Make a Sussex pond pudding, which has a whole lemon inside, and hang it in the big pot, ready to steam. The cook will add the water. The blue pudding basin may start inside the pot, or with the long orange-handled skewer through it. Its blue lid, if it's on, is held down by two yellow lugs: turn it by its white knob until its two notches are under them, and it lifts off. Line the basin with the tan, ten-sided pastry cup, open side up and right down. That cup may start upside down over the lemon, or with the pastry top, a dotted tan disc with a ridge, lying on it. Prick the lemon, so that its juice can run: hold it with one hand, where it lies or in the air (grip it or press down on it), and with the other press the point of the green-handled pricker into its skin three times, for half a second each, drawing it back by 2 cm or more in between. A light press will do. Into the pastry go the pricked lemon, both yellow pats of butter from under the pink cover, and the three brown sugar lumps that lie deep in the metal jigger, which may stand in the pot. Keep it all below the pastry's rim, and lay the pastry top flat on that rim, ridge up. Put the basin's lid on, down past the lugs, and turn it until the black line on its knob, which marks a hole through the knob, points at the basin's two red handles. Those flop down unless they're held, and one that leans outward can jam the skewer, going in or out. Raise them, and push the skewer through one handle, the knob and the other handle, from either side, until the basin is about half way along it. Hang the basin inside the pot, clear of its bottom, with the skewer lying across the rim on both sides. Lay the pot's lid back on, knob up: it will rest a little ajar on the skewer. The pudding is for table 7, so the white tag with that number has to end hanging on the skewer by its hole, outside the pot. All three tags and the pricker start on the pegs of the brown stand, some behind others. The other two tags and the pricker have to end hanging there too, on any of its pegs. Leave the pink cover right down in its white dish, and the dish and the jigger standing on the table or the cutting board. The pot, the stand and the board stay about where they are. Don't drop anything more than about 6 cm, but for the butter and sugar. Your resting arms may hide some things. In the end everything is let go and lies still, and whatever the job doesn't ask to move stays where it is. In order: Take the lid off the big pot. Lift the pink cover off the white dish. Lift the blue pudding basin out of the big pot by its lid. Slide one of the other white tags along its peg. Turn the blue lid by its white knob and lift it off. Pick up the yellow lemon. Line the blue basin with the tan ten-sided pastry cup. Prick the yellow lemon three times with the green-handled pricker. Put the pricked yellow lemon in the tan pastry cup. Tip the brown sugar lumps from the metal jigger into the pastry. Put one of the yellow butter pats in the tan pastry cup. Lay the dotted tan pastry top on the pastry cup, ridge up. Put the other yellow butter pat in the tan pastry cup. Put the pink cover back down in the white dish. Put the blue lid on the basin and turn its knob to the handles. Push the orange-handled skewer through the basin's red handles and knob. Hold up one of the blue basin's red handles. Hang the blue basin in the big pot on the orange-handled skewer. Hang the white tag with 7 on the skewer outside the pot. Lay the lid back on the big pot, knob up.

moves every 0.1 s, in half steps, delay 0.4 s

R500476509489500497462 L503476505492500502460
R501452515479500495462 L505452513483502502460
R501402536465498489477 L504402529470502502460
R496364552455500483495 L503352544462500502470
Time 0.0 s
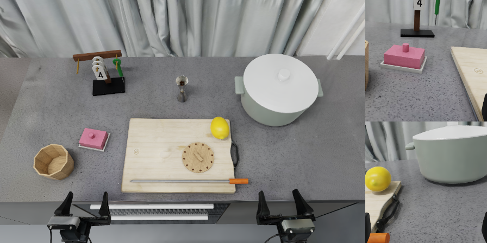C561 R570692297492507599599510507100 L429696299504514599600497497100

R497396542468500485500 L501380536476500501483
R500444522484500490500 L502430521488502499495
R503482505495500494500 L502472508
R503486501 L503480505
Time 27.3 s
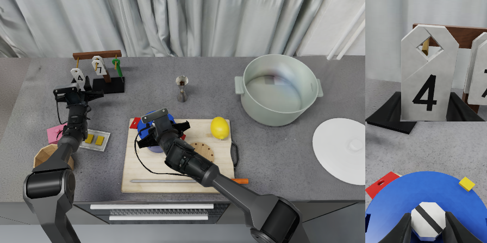C561 R480684349467563570591501542028 L409686401488505599599499512036

R502506499 L504512507
R502506499 L503510505
R502506499 L505508504
R502506499 L504506503
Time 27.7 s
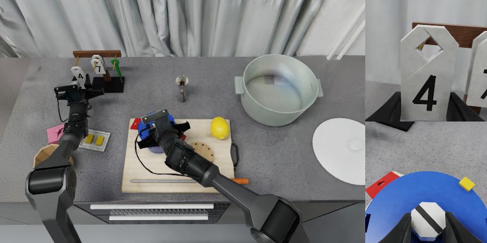C561 R480685349467564570591501542028 L409687403488505599599499512036

R502506499 L504506503
R502504499 L504506503
R502504499 L504506503
L504504503
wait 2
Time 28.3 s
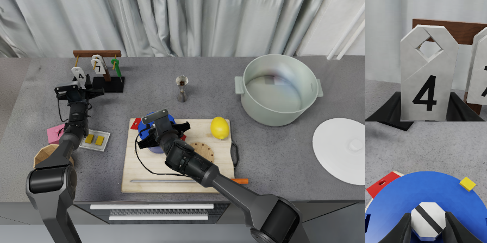C561 R480685349467564570591501542028 L409688404489505599599499512036

hold
hold
hold
R502502499499500498535 L494496489500504500500
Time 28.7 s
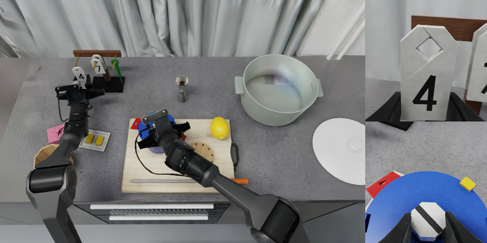C561 R480685349467564570591501542028 L409688404489507599599500511036

R502502499499500498535 L488496477500510500500
R510482488496498497524 L480494470499514498500
R517462477496496497506 L473488465501518497500
R535458468489486492500 L476484476504518498500
R549460465481478490500 L485486488504516498500
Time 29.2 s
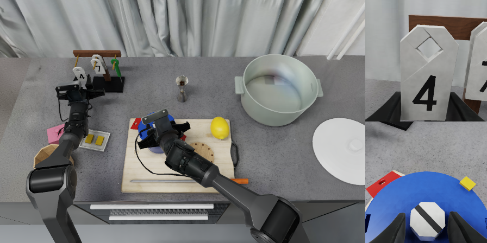C561 R480685349467564570591501542047 L409689404491507599600501509036

R555486462475458486500 L494490501503510496500
R557510461469446484500 L502488512504506495500
R543520457476432497500 L501490511503502494500
R530524453480424508500 L496496505503498492500
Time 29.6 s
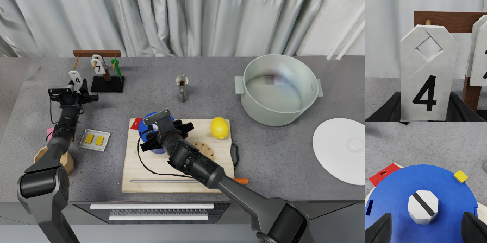C561 R484681344467568565589498546062 L406689400500509600600503499036

R521514467496428527500 L494498501503498492500
R517502480510434540500 L493496499502498495500
R520498503521452550500 L493496499502496495500
R526496525530468554500 L493494499503496494500
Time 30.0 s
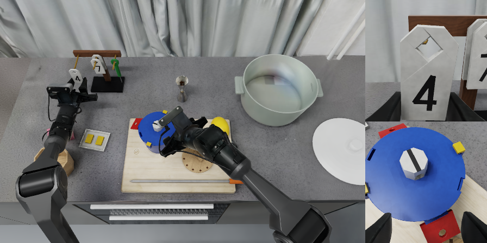C561 R494681338457579543571500571062 L406688401505508600600504495036

R522496529525484548500 L495494498502498495500
R517494527520494542500 L497496499
R501488515505498531500
R492486506497500524500
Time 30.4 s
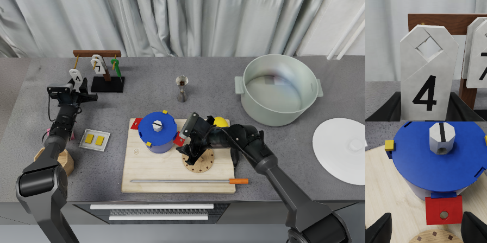C561 R502684335430566527537501593062 L406688402505508600600503495036

R485486501491502521500
R484488499488502520500
R485490497488502520500
R485490497488502520500
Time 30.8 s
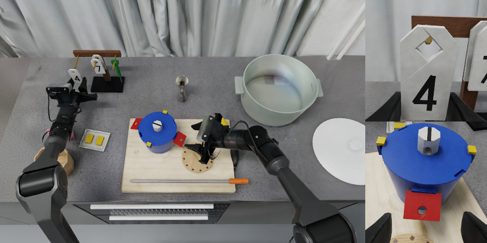C561 R506685339423555531533493594062 L406688402504507600600501496036

R486492498489502517500
R487492498491500514500
R492496497493500508500
R495496498496500505500
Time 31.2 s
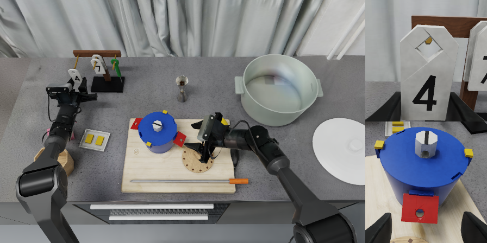C561 R505684339422553532535494594062 L406688402504507600600501496036

R496498497
hold
hold
hold
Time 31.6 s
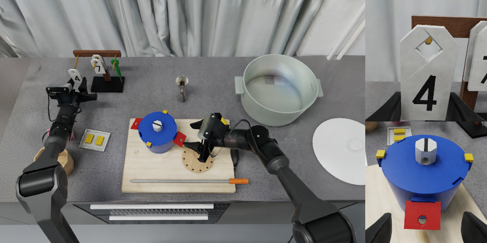C561 R504684339420551531535499594062 L406688402504507600600501496036

hold
R485520501 L501496502
R470542502 L502494504
R467556506 L502494504
R467560506 L499494503
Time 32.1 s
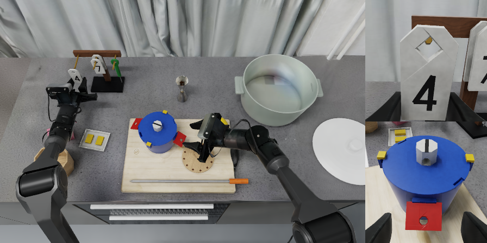C561 R504684339419551531535500594062 L406688402504507600600501496036

R474548507 L499496507
R480538506 L501496511
R488522502 L499498512
R492510497 L501506511
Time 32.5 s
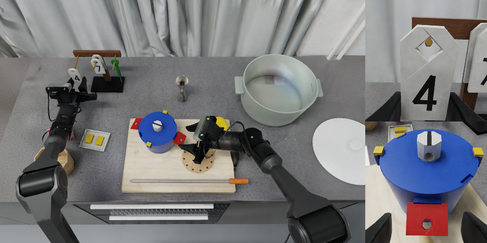C561 R500690340419550530536501593062 L406687402504507600600501496036

R495502494 L501512511
R496500493 L501514511
R496500493 L503514510
R496500493 L503512510
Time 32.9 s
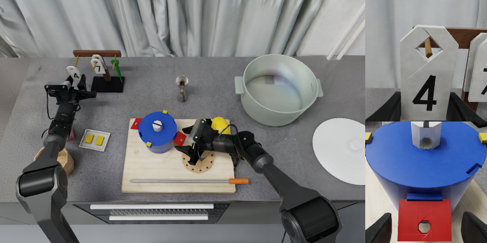C561 R498696342420550532537501593062 L406685403504505600600501496036

R498500492 L504512512
R499500494 L504510512
L506512511
L506512511
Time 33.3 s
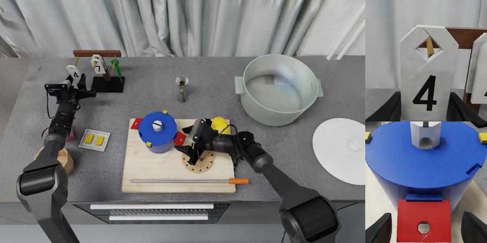C561 R497696342420550532537501593062 L405685404504505600600501496036

L507512510
L506512508
L507512505
L507512505
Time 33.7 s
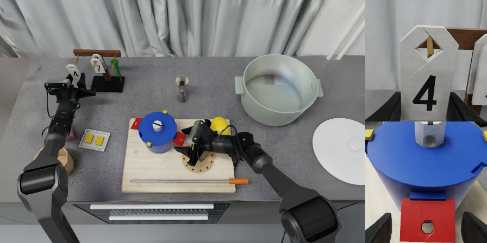C561 R497696341420551531536500593062 L405685405504505600600501496036

L507512505
L507512505
L507510505
L506508503
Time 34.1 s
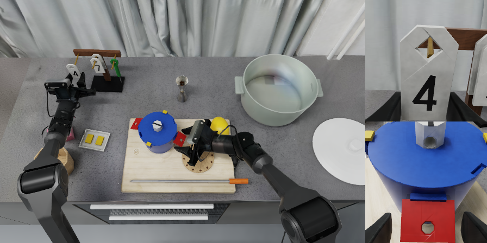C561 R497696341419550531536500593062 L405685405504505600600501496036

L504504500
hold
hold
hold
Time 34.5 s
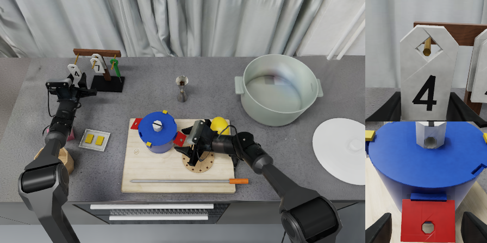C561 R497696341420551531536500593062 L406687406504507600600501496036

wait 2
L496498500
L493498499
L493496499
L491496500
L491496500
L491496500
L491496500
L491496500
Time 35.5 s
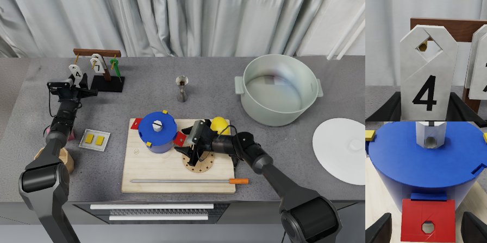C561 R497696341420551531536500593062 L406687406505508600600501495036

L496496500
hold
hold
hold
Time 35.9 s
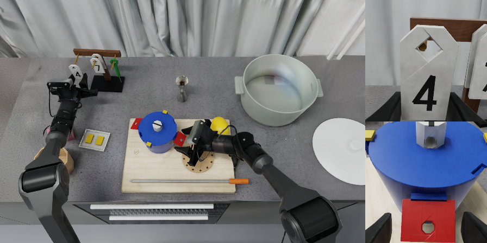C561 R497696341420551531536500593062 L406687406505508600600501495036

hold
hold
hold
L500502500
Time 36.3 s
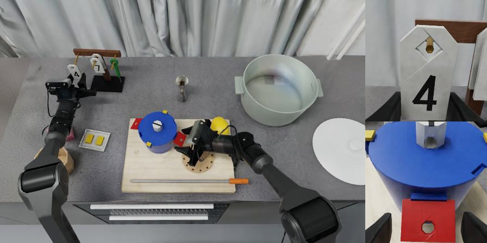C561 R497696341420551531536500593062 L405687406504508600600501496036

L500504500
L500504500
L500506500
L499506503
L499506503
L500504504
L500504504
L501502506
L501504506
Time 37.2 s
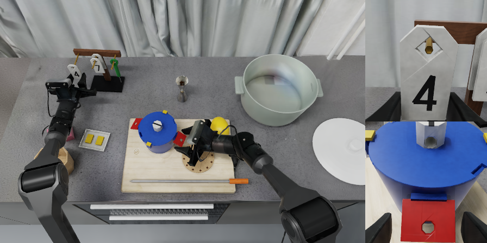C561 R497696341420551531536500593062 L405687406504507600600501496036

L501504506
L504506507
L503504505
L502504504
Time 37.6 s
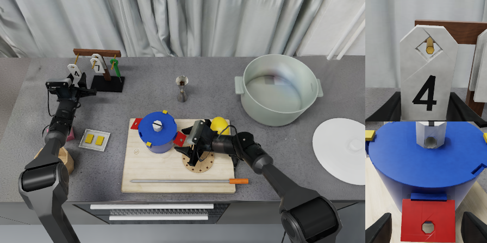C561 R497696341420551531536500593062 L405687407504506600600501495036

L504504503
L503502501
L503504501
hold
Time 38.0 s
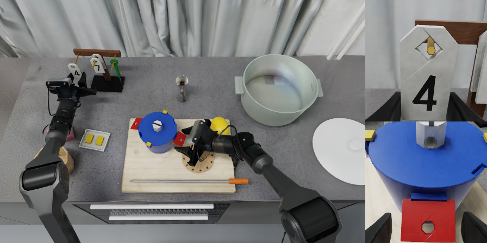C561 R497696341420551531536500593062 L405687407505506600600501495036

hold
hold
hold
hold
hold
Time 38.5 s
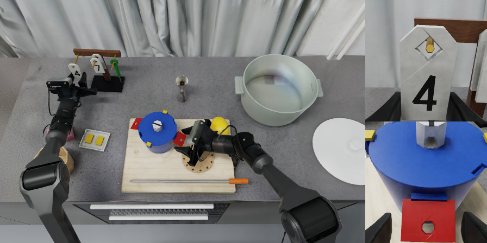C561 R497696341419551531536500593062 L405688407504507600600501495036

L499500503
L501500506
L501500511
L501504511
L501506511
L501506511
L500504509
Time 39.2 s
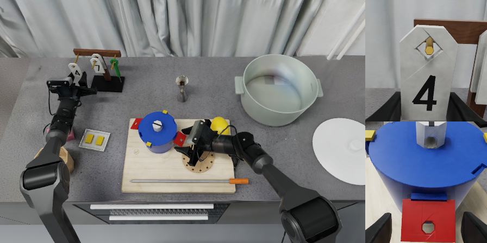C561 R497696341419551531536500593062 L405687408504507600600501496036

L501504506
L500504504
L501502502
hold
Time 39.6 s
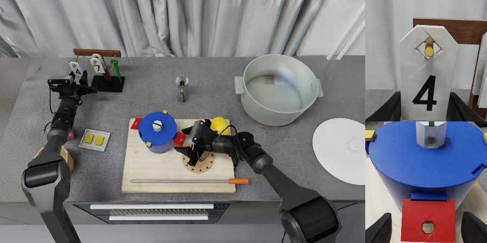C561 R497696341419551531536500593062 L405688410504507600600501496036

hold
hold
L501500502502500499515
L500500500502500499515
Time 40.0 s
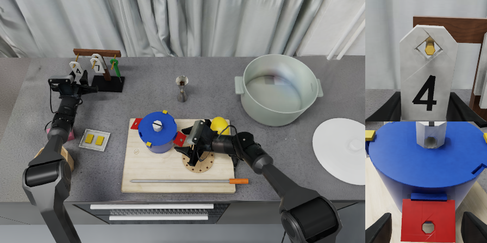C561 R497696341419551531536500593062 L405688410504507600600501496036

L500500500500500500509
hold
hold
hold
L497502477499498503500
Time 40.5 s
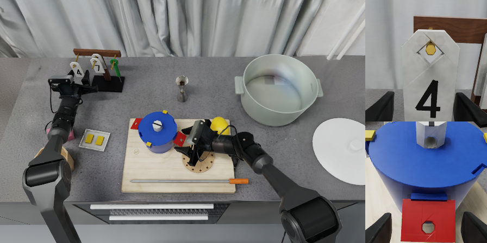C561 R497696341419551531536500593062 L405689410504507600600501496050

L492502455497496504500
L488502438488490511500
L482496435480484517500
L487498437466478529500
L495508439452476534500
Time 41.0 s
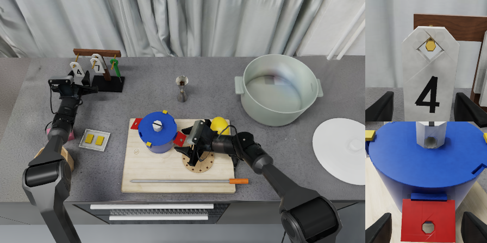C561 R497696341419551531536500593062 L406690408503509600600501496050

L529522431440490531500
L557534423432498526500
L542532442448506513500
L547532444454518511500
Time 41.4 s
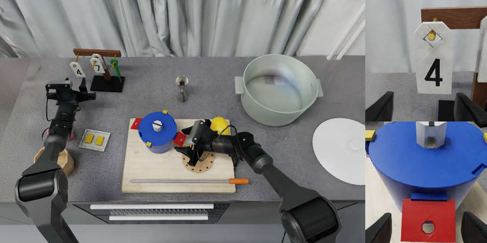C561 R497696341419551531536500593062 L404688399494520598599512504050

L547524455465526507500
L583516439457544504500
L615504422458558502500
L634500407460566501500
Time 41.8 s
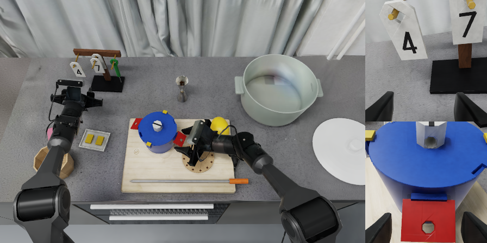C561 R497696341419551531536500593062 L411689388488548587597525500050

L644494400465570498500
L644490395470572495500
L639484391476574492500
L638480388478576489500
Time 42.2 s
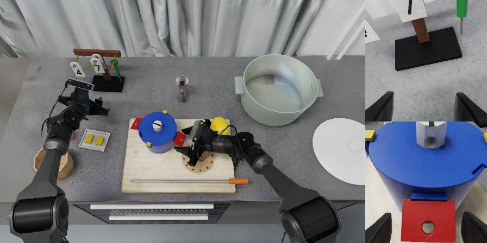C561 R497696341419551531536500593062 L427688377510564576592522469050

L625476390483574489500
L615476392485570485500
L596482407488560486500
L582488419486550487500
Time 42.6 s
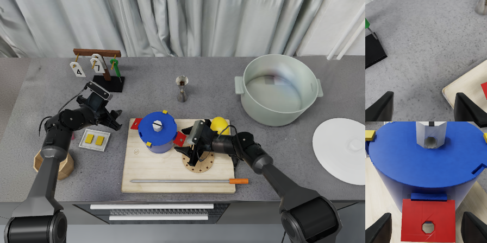C561 R497696341419551531536500593062 L449681362538570561574516435050

L561500439486538490500
L547508451484528490500
L532516465484520490500
L525520474484514490500
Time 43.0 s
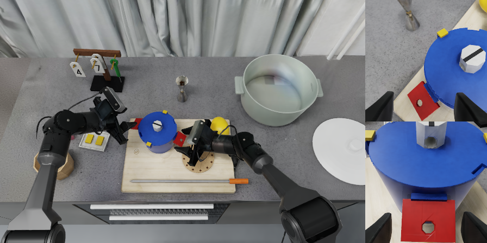C561 R497696341419551531536500593062 L462674350556568547553514417050

L520520478484512490500
L518522479482510491500
L518524479483510493500
L518524479483510493500
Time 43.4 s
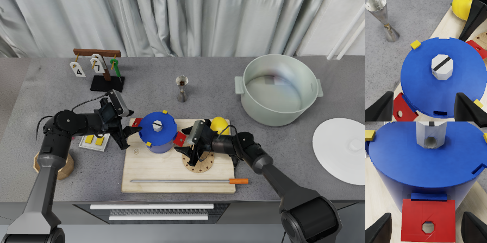C561 R497696341419551531536500593062 L466671346561567542545514412050

L516522483484508495500
L510522488487506496500
L506518495490504498500
L504512498
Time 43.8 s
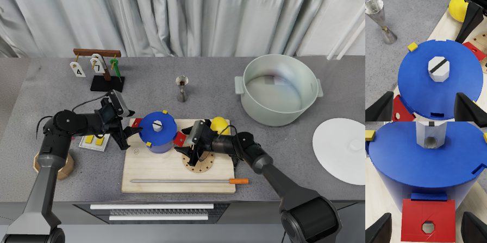C561 R497696341419551531536500593062 L467671344563566540543512411050

L501506497
hold
hold
hold
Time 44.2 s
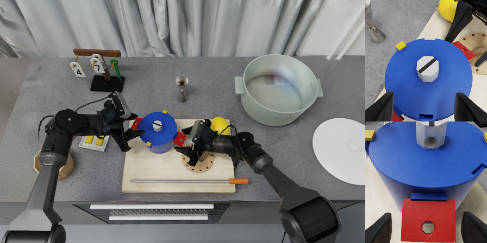C561 R497696341419551531536500593062 L469673343565567535541507409050

L515514508496502502500
L531526516493504504500
L542536523491504505500
L544538529492502506500
L535528529496500505500
L526520525
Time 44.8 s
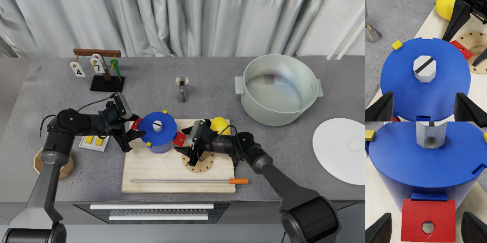C561 R497696341419551531536500593062 L471675343566569531539504408050

L518512522
L515508519
L514506518505498502500
L513506516
